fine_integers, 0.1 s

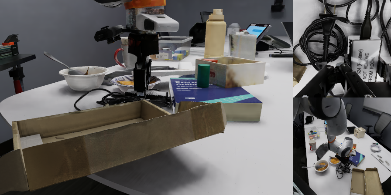R 520 -45 17, -4 3 -100, 18 98 2, 46. Camera 505 -665 210, 4 95 -30, 100 -4 0
52016,-4514,1728,-2795,-30840,-412,4586

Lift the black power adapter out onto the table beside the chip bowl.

51172,-4394,2621,-2953,-31114,-298,570
